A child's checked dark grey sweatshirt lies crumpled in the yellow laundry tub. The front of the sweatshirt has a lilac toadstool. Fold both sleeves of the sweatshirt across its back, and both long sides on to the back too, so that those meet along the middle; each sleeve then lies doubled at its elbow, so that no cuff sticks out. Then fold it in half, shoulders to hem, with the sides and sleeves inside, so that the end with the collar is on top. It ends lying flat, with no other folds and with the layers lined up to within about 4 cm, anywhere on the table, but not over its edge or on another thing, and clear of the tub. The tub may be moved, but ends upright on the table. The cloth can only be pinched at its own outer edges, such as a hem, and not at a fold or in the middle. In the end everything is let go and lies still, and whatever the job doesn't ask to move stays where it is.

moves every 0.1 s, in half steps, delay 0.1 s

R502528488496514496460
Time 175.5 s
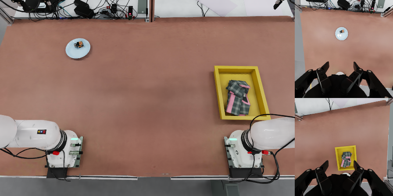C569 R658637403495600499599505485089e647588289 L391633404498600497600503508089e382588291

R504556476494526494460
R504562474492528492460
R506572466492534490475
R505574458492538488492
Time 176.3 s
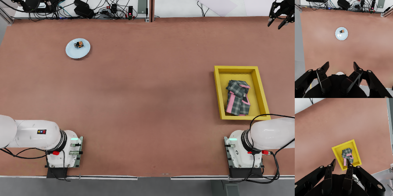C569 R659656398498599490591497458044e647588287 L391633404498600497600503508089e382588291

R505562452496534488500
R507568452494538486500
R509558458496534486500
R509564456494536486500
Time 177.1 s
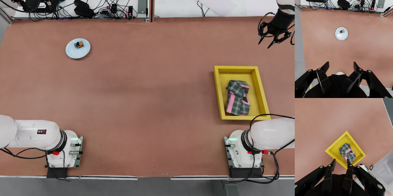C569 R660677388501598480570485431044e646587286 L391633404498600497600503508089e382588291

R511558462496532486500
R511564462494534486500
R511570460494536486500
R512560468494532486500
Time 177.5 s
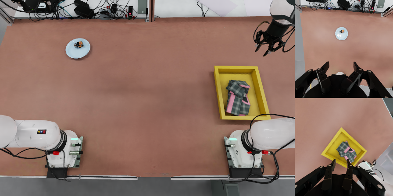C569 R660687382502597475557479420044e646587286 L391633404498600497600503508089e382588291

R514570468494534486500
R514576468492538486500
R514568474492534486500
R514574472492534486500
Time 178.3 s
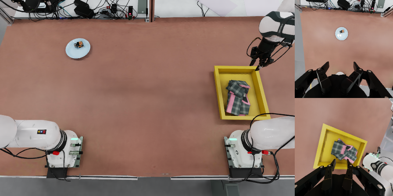C569 R661708373501594466524466409044e647588291 L391633404498600497600503508089e382588291

R508566476494534490500
R506548482496524492500
R502540486496522494500
R502534488498520496500
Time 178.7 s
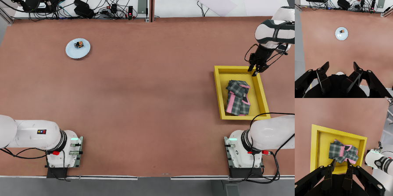C569 R663717369500592462509462408044e647589295 L391633404498600497600503508089e382588291

R500532490498520496500
R500532490498518498500
R500528492498516498500
R498526494498516498500
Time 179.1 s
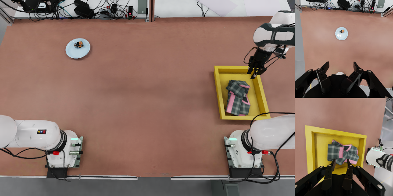C569 R663721367500592460502460408044e648590297 L391633404498600497600503508089e382588291

R498524496500516500500
R496524496500514500500
R496522494500514500500
R496516496500512502500
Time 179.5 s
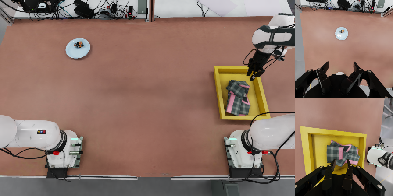C569 R663724366500591459497459409044e648590299 L391633404498600497600503508089e382588291

R496510498500510502500
R496506502502508502500
R496504502502508502500
R494504502502508502500
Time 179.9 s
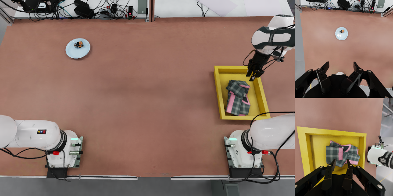C569 R664725365499591458495458409044e648591299 L391633404498600497600503508089e382588291

R494504502502508502500
R496504502
hold
hold
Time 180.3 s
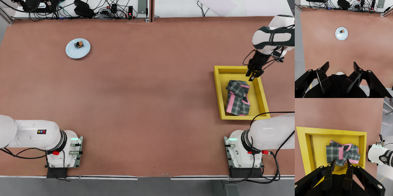C569 R663726366497591459493459409044e648591299 L391633404498600497600503508089e382588291

hold
hold
hold
R508526488494500504491
R518550476490502508491
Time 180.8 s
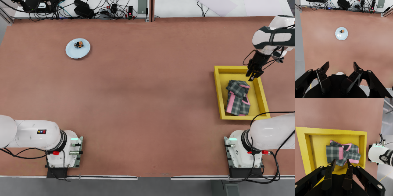C569 R663726365497591459492459409043e648591300 L391633404498600497600503508089e382588291

R518552478490502508492
R522560476488500510500
R520556480490500512500
R518548484490498512500
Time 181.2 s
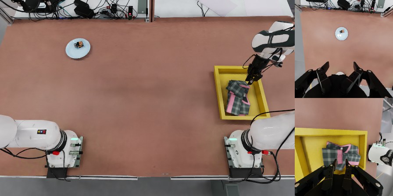C569 R665733361493589455491454412035e650593305 L391633404498600497600503508089e382588291

R518540490492498510500
R512530494496496508500
R506524496498496506500
R502518498500494504500
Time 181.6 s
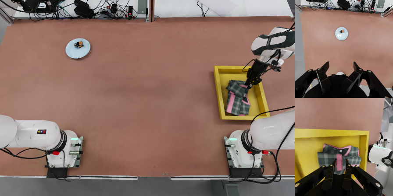C569 R667740358489587451491451414035e651595310 L391633404498600497600503508089e382588291

R498514496500494504500
R498514496500494504500
R498512494500494504500
R496512494500494504500
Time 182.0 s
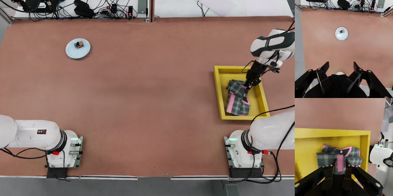C569 R667743357489587451491450414035e652596312 L391633404498600497600503508089e382588291

R496512492502494504500
R496508494502494504465
R496504496502494504465
R496502498500494504468
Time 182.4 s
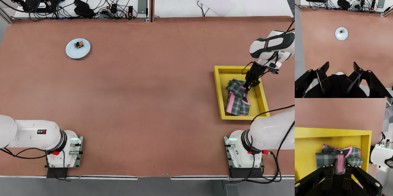C569 R667744357489587451491450414024e652597313 L391633404498600497600503508089e382588291

R496500498500494504486
R496500498500494504489
R498500498500496504489
R498500500500498502489
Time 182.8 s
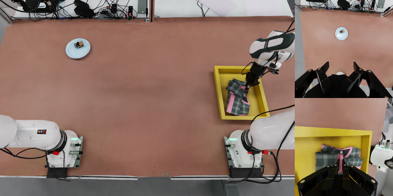C569 R667745356489587451493450414012e652597313 L391633404498600497600503508089e382588291

hold
hold
hold
hold
hold
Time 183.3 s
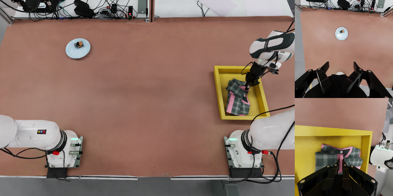C569 R667745356489587451494450413012e652597313 L391633404498600497600503508089e382588291

hold
hold
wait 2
R500468502
R500440504
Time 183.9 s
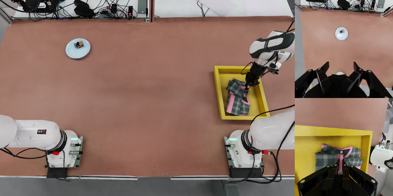C569 R667745356489587451494450413012e652597312 L391633404498600497600503508089e382588291

R502402514508496500490
R502370524516494498490
R506342534530488496490
R509326538540482493490
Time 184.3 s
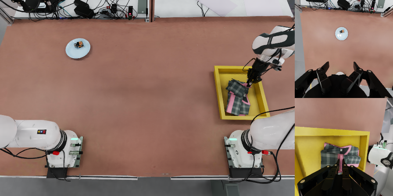C569 R667736360489588454495453412012e651594307 L391633404498600497600503508089e382588291

R510322536546478491490
R514324528548476489490
R510330518550476487490
R508336512550476487490
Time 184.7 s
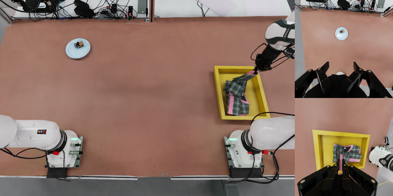C569 R667712370492596474502474403012e648588286 L391633404498600497600503508089e382588291

R498340504546472487490
R490344500540468487490
R476348488528460490490
R468352476516452490490
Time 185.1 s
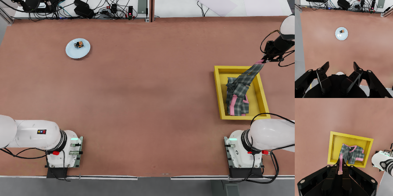C569 R664689374495600495515496401012e646587265 L391633404498600497600503508089e382588291

R456352467508448490490
R451350463504448488490
R447348461502448488490
R445348459502448488490
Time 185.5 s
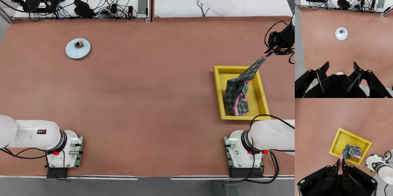C569 R655669371495600499540502408012e646589253 L391633404498600497600503508089e382588291

R445348457502448488490
R445350457504448490490
R443350457504448490490
R443350457504448490490
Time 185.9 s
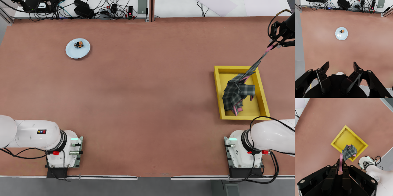C569 R643649366496600499564502423012e647590248 L391633404498600497600503508089e382588291

R441350457502450492490
R439350459502450492490
R437350461502450494490
R436350465502450494490
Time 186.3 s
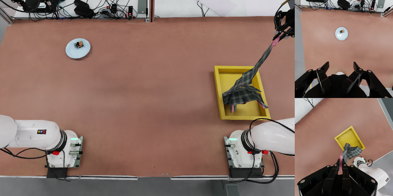C569 R633628359498600500583502444012e649591248 L391633404498600497600503508089e382588291

R432350469500452496490
R430352475500452496490
R428352479498452496490
R426352481498452496490
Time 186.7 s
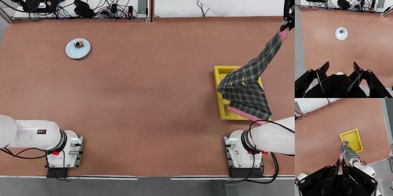C569 R622608352498600501595502468012e649590252 L391633404498600497600503508089e382588291

R426352481498452496490
R424350483498452496490
R448390493500468496490
R470430504500482498490
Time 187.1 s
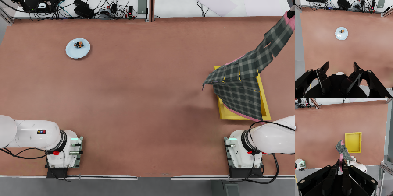C569 R611588347499600500600501495012e646587264 L391633404498600497600503508089e382588291

R492466512
R504482510
R508488504
R510488498
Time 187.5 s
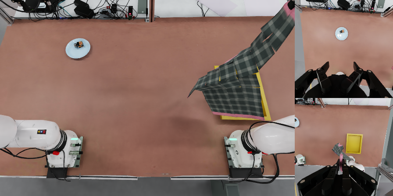C569 R607583348499600500600501501012e643586272 L391633404498600497600503508089e382588291

R508490498
R508492500
R506498504
R504500506
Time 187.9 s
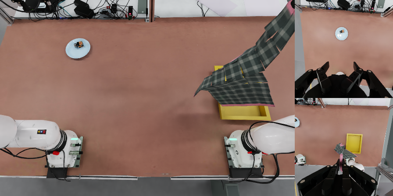C569 R608582347499600500600501501012e643586273 L391633404498600497600503508089e382588291

R502504506
R502502502
R500502500
hold
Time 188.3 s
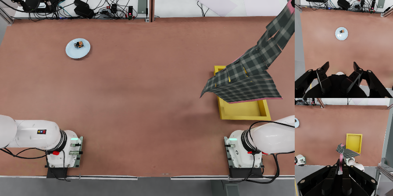C569 R608582348499600500600501500012e642586274 L391633404498600497600503508089e382588291

hold
hold
hold
R504500500
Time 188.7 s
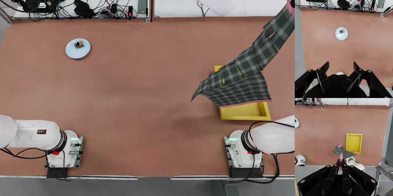C569 R608582348500600500600500500012e642586274 L391633404498600497600503508089e382588291

R504500500
hold
hold
hold
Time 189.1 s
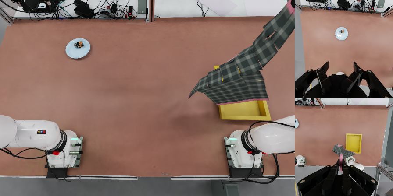C569 R608582348500600500600500499012e642586274 L391633404498600497600503508089e382588291

hold
hold
hold
hold
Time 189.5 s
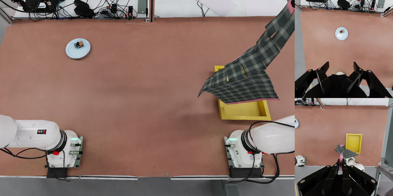C569 R608582348500600500600500499012e642586274 L391633404498600497600503508089e382588291

hold
hold
hold
hold
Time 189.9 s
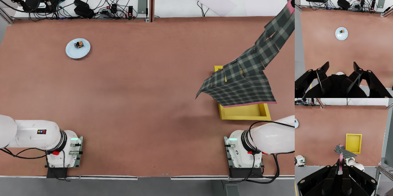C569 R608582348500600500600500499012e642586274 L391633404498600497600503508089e382588291

hold
hold
hold
hold
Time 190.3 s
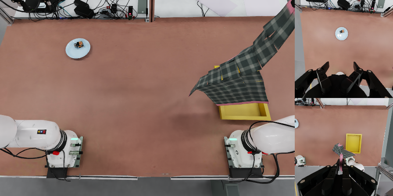C569 R608582348500600500600500499012e642586274 L391633404498600497600503508089e382588291

hold
hold
hold
hold
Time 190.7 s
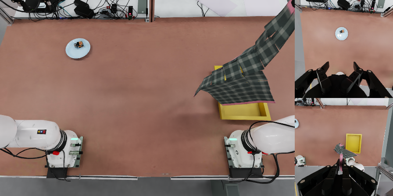C569 R608582348500600500600500499012e642586274 L391633404498600497600503508089e382588291

hold
hold
hold
hold
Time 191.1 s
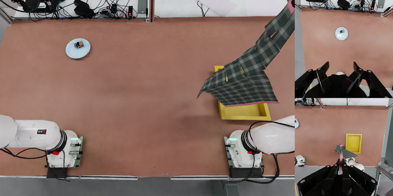C569 R608582348500600500600500499012e642586274 L391633404498600497600503508089e382588291

hold
hold
hold
hold
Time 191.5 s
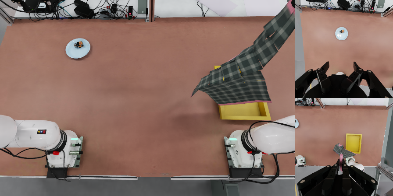C569 R608582348500600500600500500012e642586274 L391633404498600497600503508089e382588291

hold
hold
hold
hold
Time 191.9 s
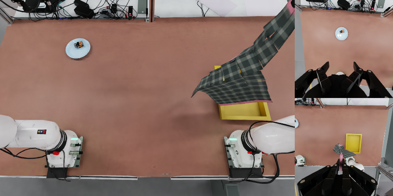C569 R608582348500600500600500500012e642586274 L391633404498600497600503508089e382588291

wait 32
R470502492500498504490
R440502487500494510490
R412504479500490514490
R420504477498492514490
R414504471498494516490
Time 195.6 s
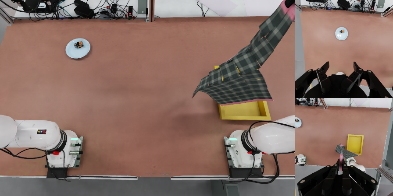C569 R603582348498600502600502504012e642586273 L391633404498600497600503508089e382588291

R406504469498494520490
R392504465498494522490
R414504467496496518490
R412504467496496518490 L518520488500500500470
